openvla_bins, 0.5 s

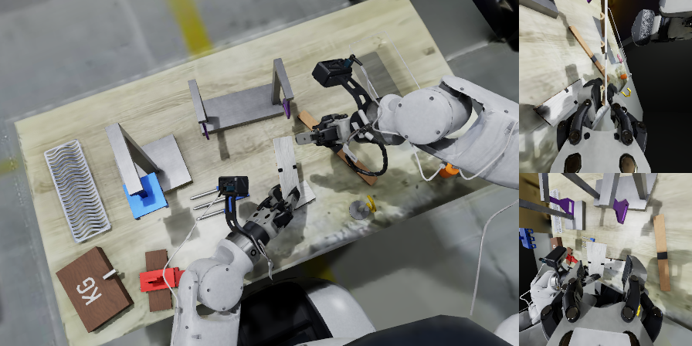R 102 -74 753, -63 4 77, 73 -29 62, 71. L 68 43 803, 62 -63 46, 57 -4 -82, 7. Camera 908, 0 -26 -96

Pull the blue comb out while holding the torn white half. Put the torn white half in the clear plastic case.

126 129 130 121 128 146 151 135 118 133 130 122 134 0
